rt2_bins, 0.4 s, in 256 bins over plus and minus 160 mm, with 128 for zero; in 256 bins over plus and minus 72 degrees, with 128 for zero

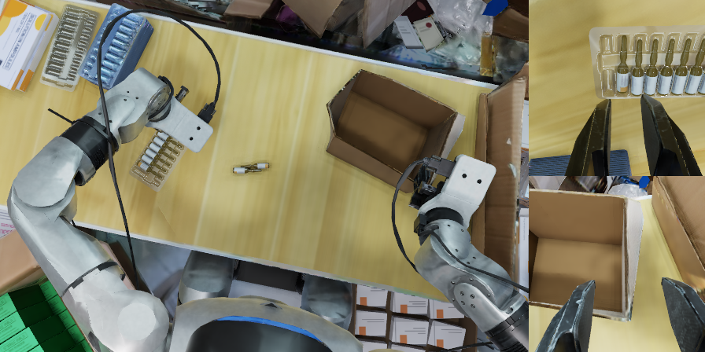R 270 -221 159, 70 -13 -70, -19 -98 0, 46. L 293 217 48, -1 1 -100, -92 40 1, 19. Camera 154 24 866, 9 1 -100, 18 -98 0

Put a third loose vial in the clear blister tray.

0 128 128 128 128 128 128 112 128 128 128 128 128 128 194
